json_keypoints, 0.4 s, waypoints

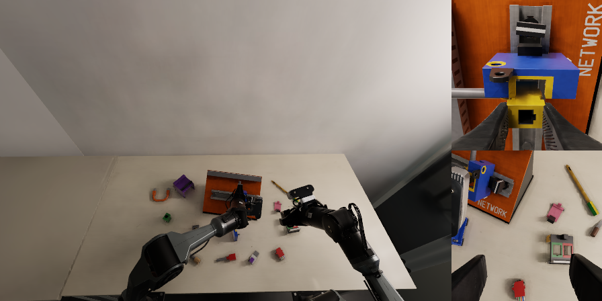R 252 -219 273, 51 17 -84, 31 -95 0, 71. L 364 -42 140, 66 -7 -74, -74 10 -67, 29. Camera -52 34 926, 67 -2 -74, -1 -100 2
{"right": {"points": [190.6, -238.8, 374.1, 238.2, -175.1, 273.4, 266.2, -262.0, 273.0]}, "left": {"points": [284.6, -32.9, 229.3, 346.1, -39.0, 123.6, 382.6, -44.1, 156.6]}}

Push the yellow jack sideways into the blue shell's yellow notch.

{"right": {"points": [190.4, -238.8, 374.0, 238.4, -175.4, 273.3, 266.0, -261.7, 272.9]}, "left": {"points": [284.0, -33.5, 227.9, 355.4, -41.4, 131.2, 370.3, -43.6, 144.5]}}
